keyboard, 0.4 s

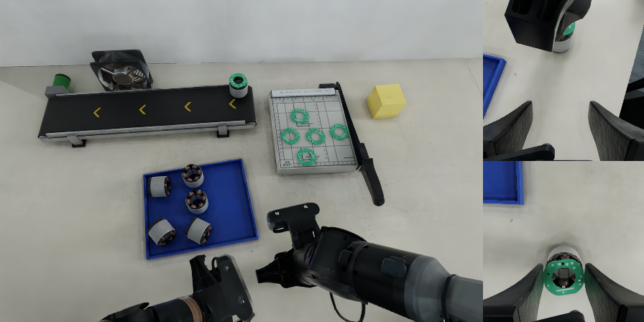R 102 564 78, -3 99 12, 98 0 21, 41. L -3 565 23, 53 82 22, 40 0 -92, 57. Camera 589, 0 89 46, 100 0 0

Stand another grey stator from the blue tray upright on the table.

R> x6
